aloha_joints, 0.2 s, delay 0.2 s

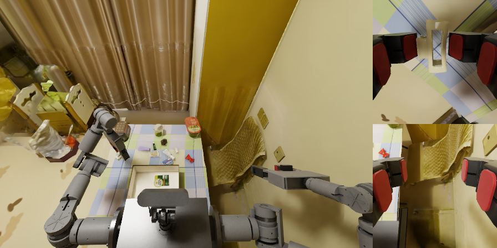R joints 124 47 98 90 -42 93 6, 263 -499 905, 58 1 -81, 0 -100 -1, 106. L joints -161 -84 126 -73 -44 126 4, 520 374 624, 5 1 -100, -73 -69 -4, 32. Camera -122 -49 1695, 66 -4 -75, -2 -100 3
[-2.805, -1.469, 2.195, -1.276, -0.770, 2.205, 0.066, 0.31, 2.161, 0.821, 1.716, 1.573, -0.735, 1.629, 0.106, 1.00]

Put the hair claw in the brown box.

[-2.757, -1.599, 2.245, -1.646, -1.005, 2.430, -0.171, 0.21, 2.157, 0.820, 1.716, 1.565, -0.737, 1.633, 0.099, 1.00]
